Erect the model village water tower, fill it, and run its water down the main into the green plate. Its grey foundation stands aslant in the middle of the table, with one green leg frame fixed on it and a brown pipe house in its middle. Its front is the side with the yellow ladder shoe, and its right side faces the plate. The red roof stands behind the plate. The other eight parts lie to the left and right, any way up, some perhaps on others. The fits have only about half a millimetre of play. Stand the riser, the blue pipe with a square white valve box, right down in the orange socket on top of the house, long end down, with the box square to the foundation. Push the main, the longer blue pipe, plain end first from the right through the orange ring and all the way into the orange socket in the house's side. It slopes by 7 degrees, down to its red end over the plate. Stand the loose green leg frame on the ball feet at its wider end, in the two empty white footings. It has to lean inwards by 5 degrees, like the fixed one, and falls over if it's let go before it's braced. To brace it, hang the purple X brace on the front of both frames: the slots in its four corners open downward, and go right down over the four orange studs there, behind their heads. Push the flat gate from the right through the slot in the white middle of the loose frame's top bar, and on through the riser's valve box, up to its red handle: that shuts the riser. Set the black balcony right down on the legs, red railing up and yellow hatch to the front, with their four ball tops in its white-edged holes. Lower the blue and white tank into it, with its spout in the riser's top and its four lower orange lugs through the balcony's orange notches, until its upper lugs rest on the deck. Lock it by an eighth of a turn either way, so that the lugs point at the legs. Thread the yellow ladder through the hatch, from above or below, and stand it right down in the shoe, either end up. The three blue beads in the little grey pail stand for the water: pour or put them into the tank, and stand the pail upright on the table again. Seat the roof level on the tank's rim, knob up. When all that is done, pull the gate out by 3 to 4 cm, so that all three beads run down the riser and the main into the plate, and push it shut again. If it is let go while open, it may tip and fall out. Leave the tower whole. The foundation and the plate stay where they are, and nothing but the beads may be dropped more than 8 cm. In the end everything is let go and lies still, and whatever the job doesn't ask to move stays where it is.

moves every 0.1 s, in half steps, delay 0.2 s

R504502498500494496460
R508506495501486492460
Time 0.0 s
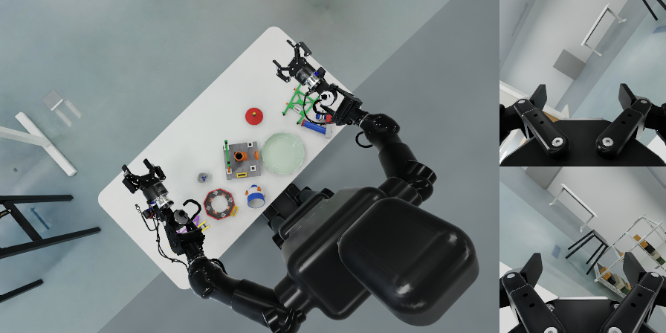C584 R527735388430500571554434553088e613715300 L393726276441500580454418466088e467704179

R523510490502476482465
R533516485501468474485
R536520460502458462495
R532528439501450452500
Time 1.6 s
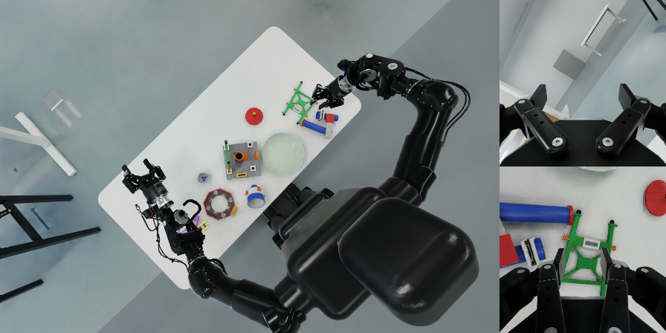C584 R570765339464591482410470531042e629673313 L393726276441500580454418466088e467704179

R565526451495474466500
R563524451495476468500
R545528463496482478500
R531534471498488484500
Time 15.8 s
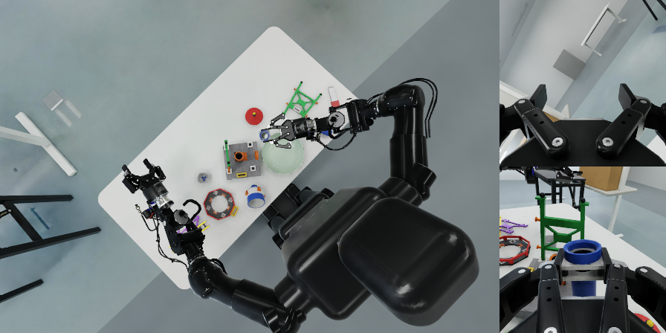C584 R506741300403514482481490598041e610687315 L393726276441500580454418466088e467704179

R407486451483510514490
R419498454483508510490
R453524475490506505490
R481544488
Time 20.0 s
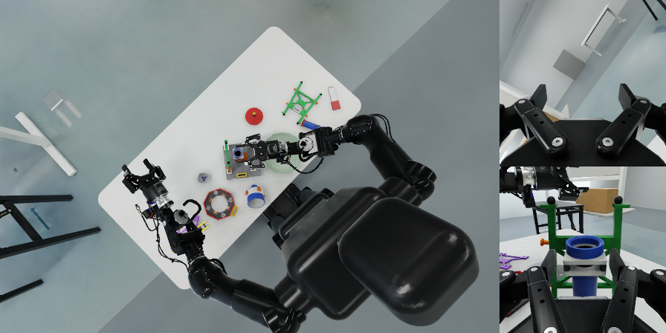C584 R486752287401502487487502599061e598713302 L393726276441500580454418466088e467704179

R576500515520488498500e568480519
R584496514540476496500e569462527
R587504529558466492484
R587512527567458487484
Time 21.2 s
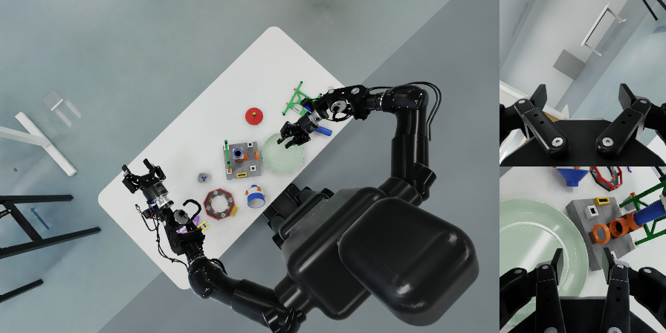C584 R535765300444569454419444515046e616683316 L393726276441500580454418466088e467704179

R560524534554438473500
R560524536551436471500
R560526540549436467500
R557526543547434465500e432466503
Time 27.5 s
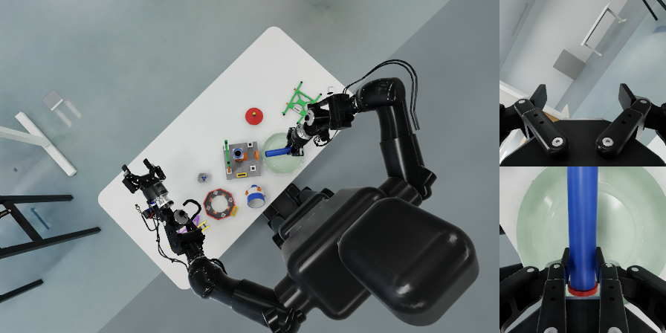C584 R540782295476593471484526595029e590670315 L393726276441500580454418466088e467704179

R473498495
R488498499
R494498501
hold
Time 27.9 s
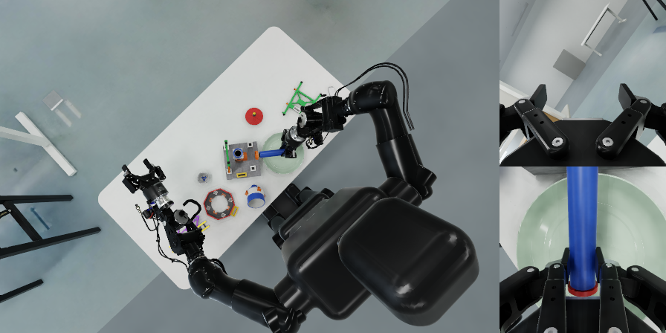C584 R534782294475593472485525596029e587672314 L393726276441500580454418466088e467704179

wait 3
R498502498498502500507
R496504496
R494504497
R492502497
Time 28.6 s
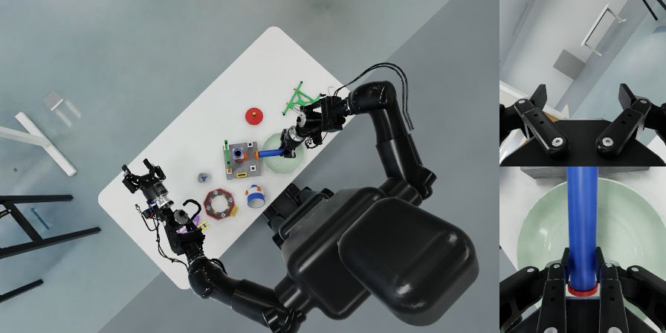C584 R534782294475592471486526596029e586672314 L393726276441500580454418466088e467704179

R492500499
R492500497
R490500497
R488498499
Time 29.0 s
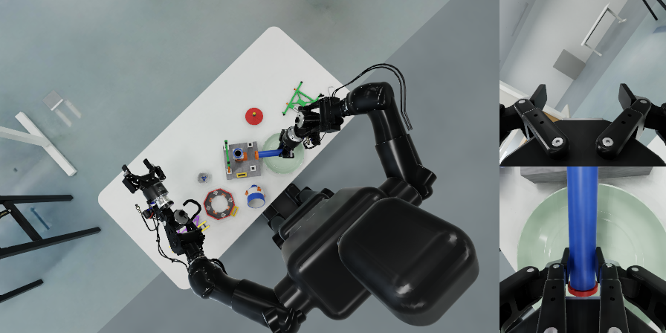C584 R532782294475592471486526596029e585672314 L393726276441500580454418466088e467704179

R488498499
R486498499
R488498499
R488498499
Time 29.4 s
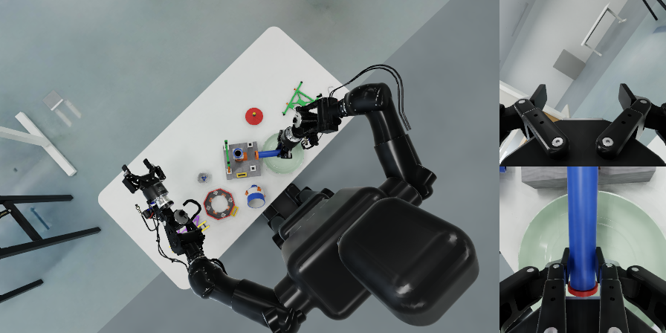C584 R530782293475592471486526595029e584673313 L393726276441500580454418466088e467704179

R486498497
R486498497
R488500499
R488500499
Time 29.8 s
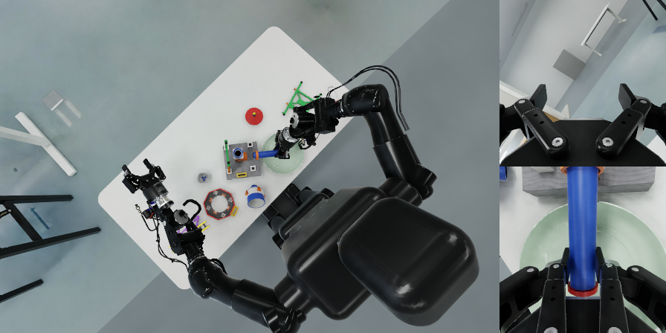C584 R527782293475592471486526596029e582673312 L393726276441500580454418466088e467704179

R488498499
R488498499
R486498497
R488498497
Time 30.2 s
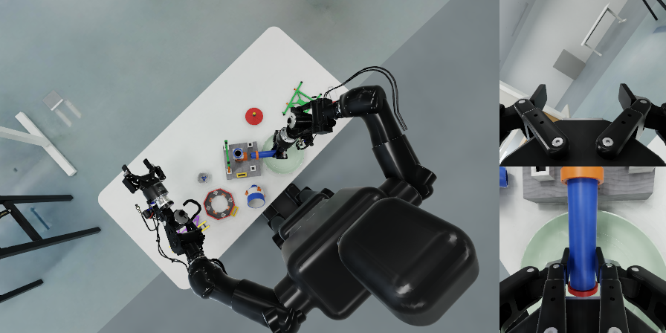C584 R525781293475592471486526595029e580673312 L393726276441500580454418466088e467704179

R488498499
R486498499
R486498499
R486498497
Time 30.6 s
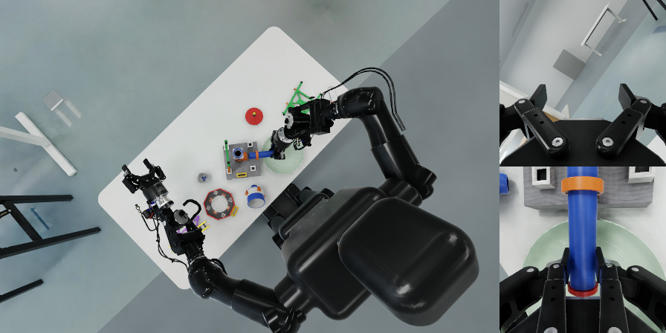C584 R522781292475592471486526596029e579674311 L393726276441500580454418466088e467704179

R486498497
R488498499
R488500499
R486500499
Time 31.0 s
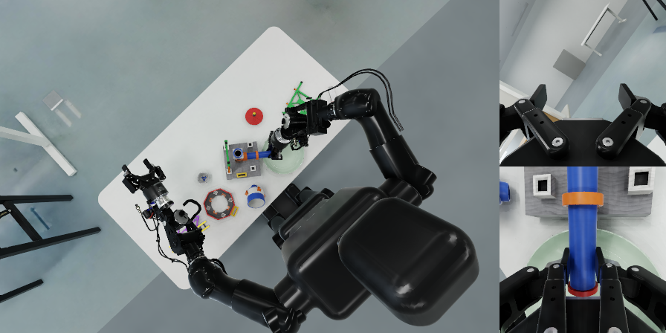C584 R520781292475592471486526595029e577674310 L393726276441500580454418466088e467704179

R488498497
R492500499e485494491
R494500501e485492491
R494500501
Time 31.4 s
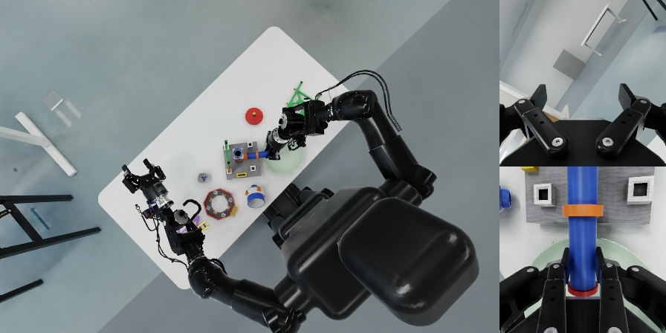C584 R518780291475592471486526595029e575674309 L393726276441500580454418466088e467704179

R494500501
R496500500
R496500500
R496498498
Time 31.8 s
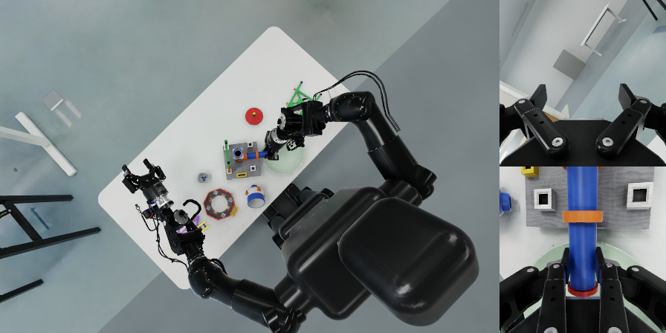C584 R516780291475592471486526595029e573674308 L393726276441500580454418466088e467704179

R494498499
R494500501
R496500500
R496498500
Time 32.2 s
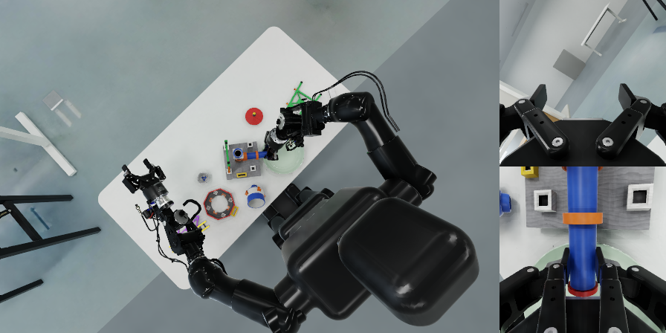C584 R516780291475593471486526595029e573674308 L393726276441500580454418466088e467704179

R496498500
R496498500
R496498500
R496498500
R496498500
R496498500500500500519
R496498500500500500519
R498498500500500500513
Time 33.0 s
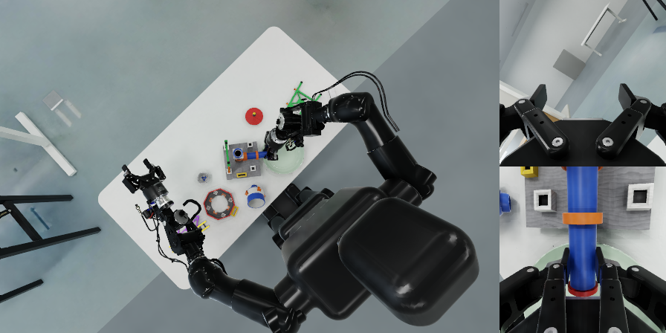C584 R516780291475592471486526596034e573674308 L393726276441500580454418466088e467704179

hold
R504490504
R507480507
R512460517
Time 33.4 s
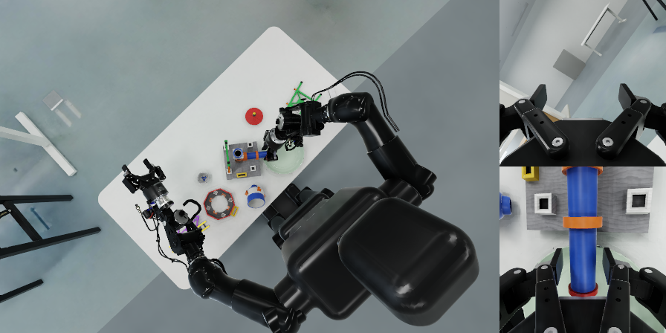C584 R515779291475592471486526595047e573672308 L393726276441500580454418466088e467704179

R516446520
R531452551504512498500
R548468576506522497500
R564494602508534495486
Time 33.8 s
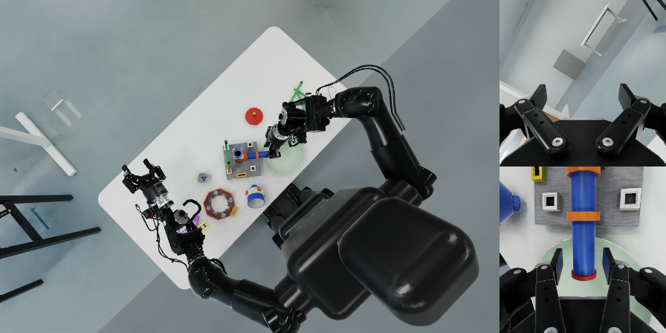C584 R518772295475592471487526596047e577667310 L393726276441500580454418466088e467704179

R570512614508540495486e556490520
R576524617510542495491
R578528617510542495500
R582530612510542495500
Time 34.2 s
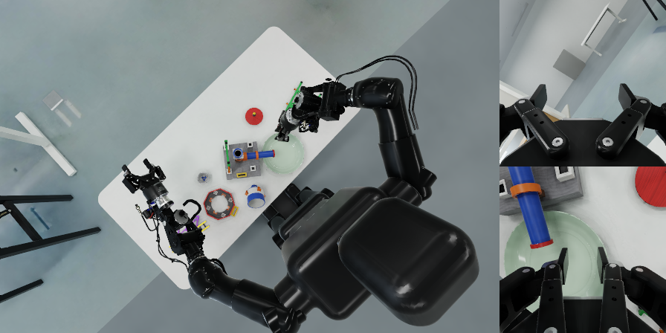C584 R532771317471595484514520597034e589664314 L393726276441500580454418466088e467704179

R586530612514540495500
R585528602516536494500
R584524594515532492500
R574522579513526491500
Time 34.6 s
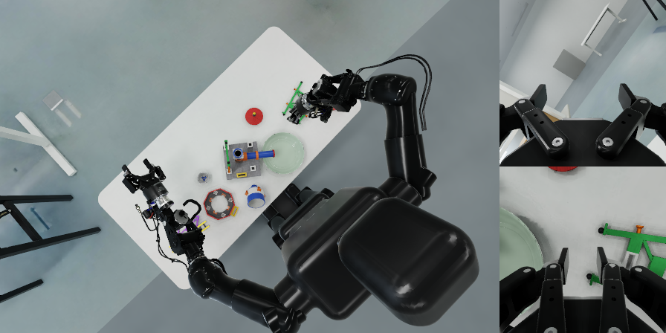C584 R546776336471596498538513592034e597666316 L393726276441500580454418466088e467704179

R565520568511522491500e526520503
R543528546508514495500e514528503
R527536531506510495500
R509532513
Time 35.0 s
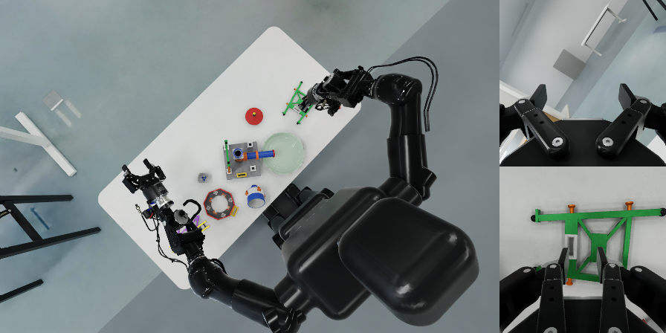C584 R560780352478597513554502584034e601669317 L393726276441500580454418466088e467704179

R501524506
R498512502
R500506500
hold
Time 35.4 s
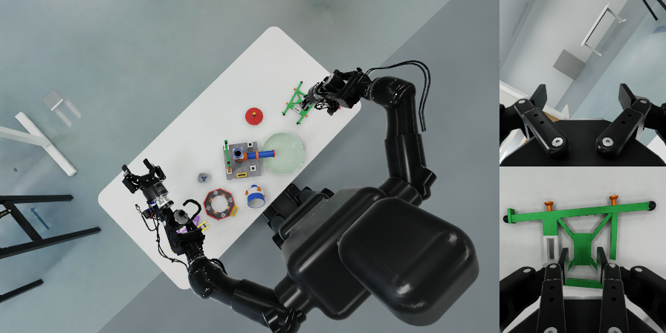C584 R561785354479597514556500583034e600673317 L393726276441500580454418466088e467704179

hold
R500510498
R500518498
R500516496498500500500
R498514498
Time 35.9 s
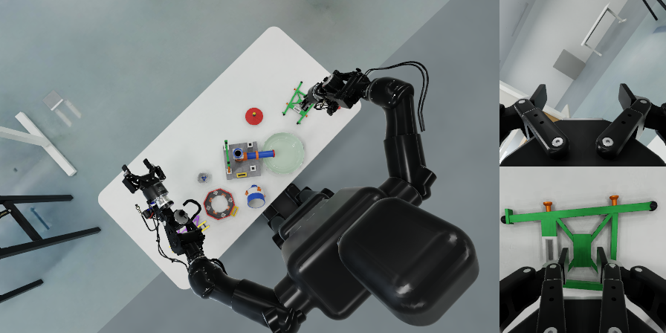C584 R561786354479597514556500583034e600675317 L393726276441500580454418466088e467704179

R498514502
R498516502
R498512500
R498512500
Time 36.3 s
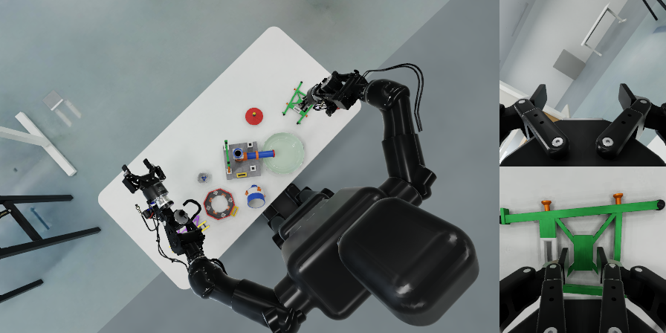C584 R561789354479597513556501583034e598678317 L393726276441500580454418466088e467704179

R498512500
R498508500500500500466
R500502500500500500466
R500500500500500500478
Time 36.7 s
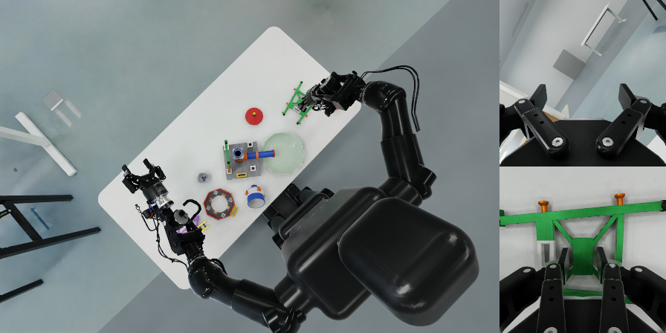C584 R560791354479597514556501583028e598679316 L393726276441500580454418466088e467704179

R500500500500500500477
R500500500500500500477
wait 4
R500490500
R500478500
R489458493499502506490
R479448486495502513490
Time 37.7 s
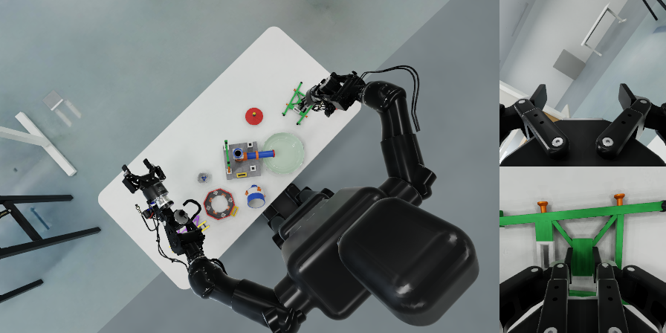C584 R560790354479597513556501583023e598678317 L393726276441500580454418466088e467704179

R449440469493504527490
R430436459490506537490
R418422448488508543490
R414410448489510547490
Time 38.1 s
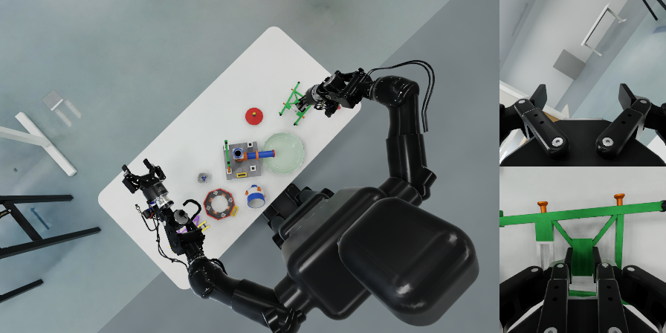C584 R553781349467594510557512581023e603672317 L393726276441500580454418466088e467704179

R417406436483514550490e564488496
R424408427479516550490e566500493
R433420414471518553490
R434430402466518558490
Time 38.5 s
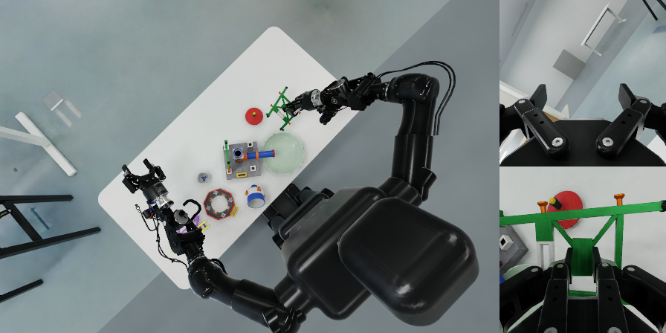C584 R536764337438578505555539574023e613668317 L393726276441500580454418466088e467704179

R436438398462518562490
R434440398460518564490
R430454401458522561490e503616486
R428468401454526559490e493646471
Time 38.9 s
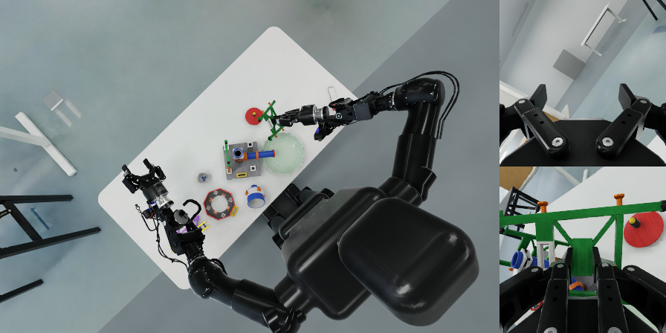C584 R521749318410544501538575554023e620676315 L393726276441500580454418466088e467704179

R430498406448526545490
R432528406449522529490
R439538418457514514490
R450540425467506507490e477596432
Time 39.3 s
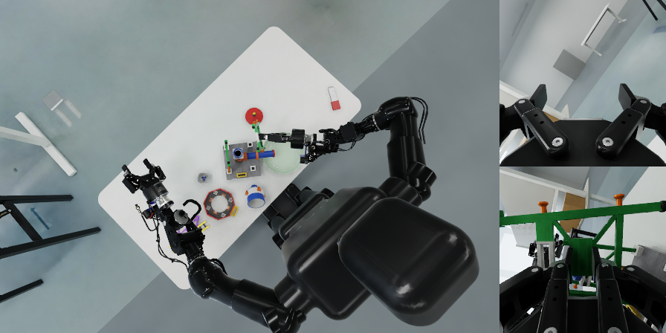C584 R505746298401509512511598517023e616702308 L393726276441500580454418466088e467704179

R472544459480502502490e496570442
R490550479488502501490
R500540498
R502526496
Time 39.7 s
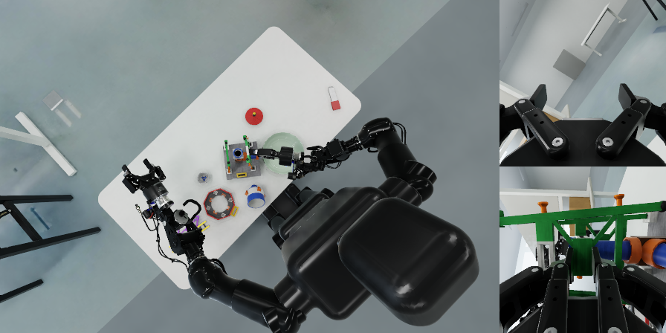C584 R498755288401509513509600500023e612717299 L393726276441500580454418466088e467704179

R500510498e510516479
R500504496e512514483
hold
hold
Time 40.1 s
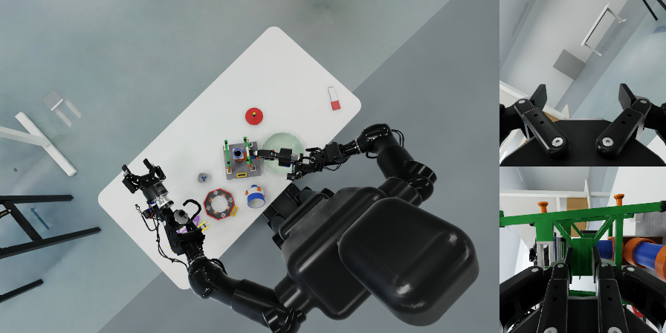C584 R498759287401509513509600500023e612720295 L393726276441500580454418466088e467704179

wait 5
R500502500
R502506502500500502490
R502508502
R502510502e513518473
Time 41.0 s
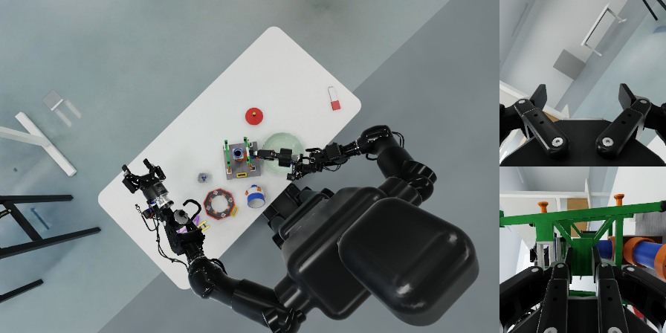C584 R498759287401508513508600500023e613722293 L393726276441500580454418466088e467704179

R500508500e517522468
R502512504
R502510502
R502508500
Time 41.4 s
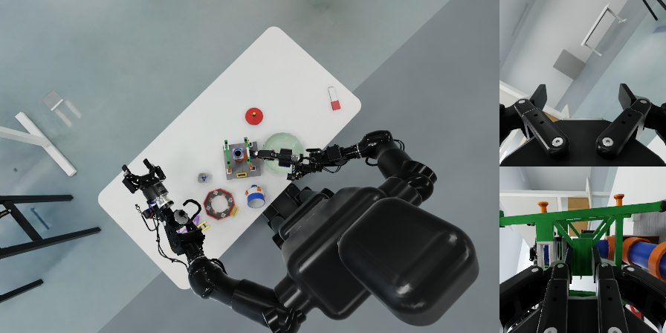C584 R499761287401508513508600500023e614724290 L393726276441500580454418466088e467704179

R500508500e508514477
R500508500e509516473
R502510504
R502514502
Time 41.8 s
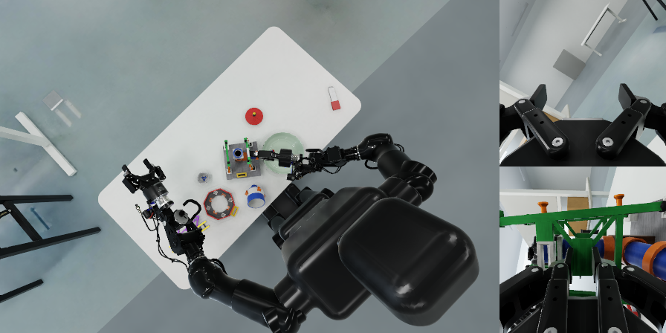C584 R499762287401507512507600501023e615725288 L393726276441500580454418466088e467704179

R502516502
R504518502
R500500500500500500490
hold
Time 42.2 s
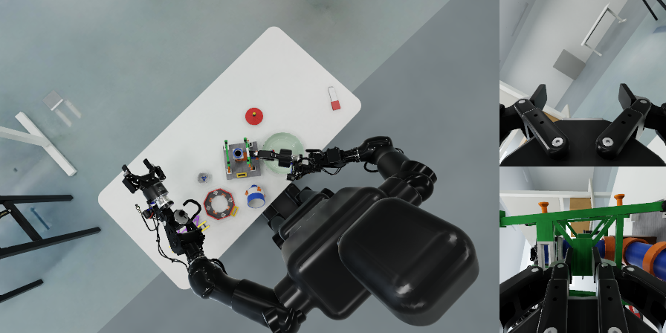C584 R498762287401505513505600500023e615727286 L393726276441500580454418466088e467704179

hold
hold
hold
hold
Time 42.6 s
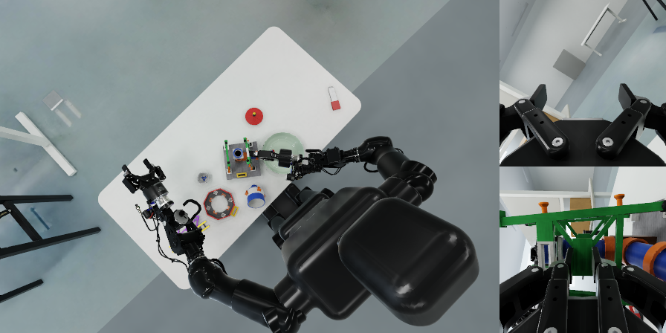C584 R498762287401506513506600500023e615727286 L393726276441500580454418466088e467704179

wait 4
R500502500
R500506500
R502508500
R500510502
R500512502
R502514502e502510482
R500500500500500500490
